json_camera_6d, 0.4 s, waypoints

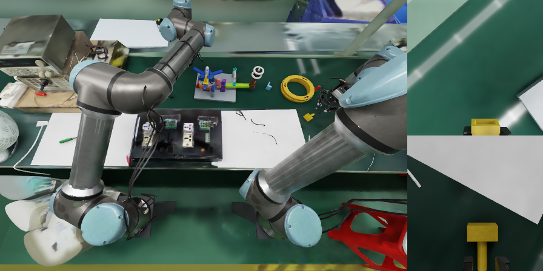R 603 -136 795, -14 45 88, -50 -80 33, 24. L -90 -439 918, 0 39 92, 74 62 -26, 26. Camera 753, 0 -38 -93
{"right": {"position": [0.603, -0.136, 0.795], "rotation": [-0.851, 0.397, -0.344, -0.505, -0.799, 0.327], "gripper": 0.024}, "left": {"position": [-0.090, -0.439, 0.918], "rotation": [0.671, -0.682, 0.289, 0.741, 0.620, -0.258], "gripper": 0.026}}

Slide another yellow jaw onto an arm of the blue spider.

{"right": {"position": [0.603, -0.136, 0.795], "rotation": [-0.850, 0.398, -0.344, -0.506, -0.798, 0.326], "gripper": 0.024}, "left": {"position": [-0.085, -0.424, 0.885], "rotation": [0.974, -0.211, 0.087, 0.228, 0.897, -0.379], "gripper": 0.000}}
